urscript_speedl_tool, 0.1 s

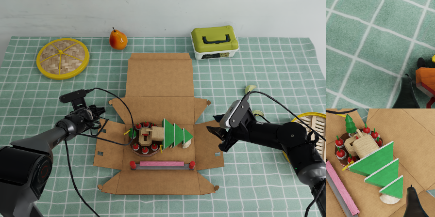R 149 655 301, -64 62 45, 58 1 81, 35. L -287 834 425, -22 83 51, 93 2 37, 40. Camera 851, 0 88 47, 100 0 0

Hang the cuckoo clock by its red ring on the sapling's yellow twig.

speedl(in_tool([0.000, 0.000, 0.000, 0.00, 0.00, 0.00]), a=5) # right
rq_move(165) # right
speedl(in_tool([-0.002, 0.000, 0.025, 0.00, 0.01, -0.04]), a=5) # left
rq_move(150) # left
